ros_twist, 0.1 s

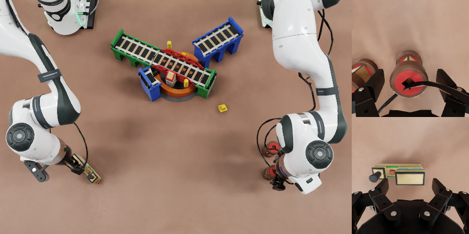R 695 -373 96, 0 0 -100, -69 -72 0, 87. L 737 382 64, 1 2 -100, 96 -27 1, 78. Camera 859 22 1059, -33 -1 -94, 0 100 -1

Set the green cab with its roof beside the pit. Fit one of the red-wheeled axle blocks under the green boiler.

right_twist: {linear: {x: 0.000, y: 0.000, z: 0.000}, angular: {x: 0.00, y: 0.00, z: 0.00}}
right_gripper: {position: 0.088}
left_twist: {linear: {x: -0.007, y: 0.004, z: 0.117}, angular: {x: -0.12, y: -0.04, z: -0.19}}
left_gripper: {position: 0.078}
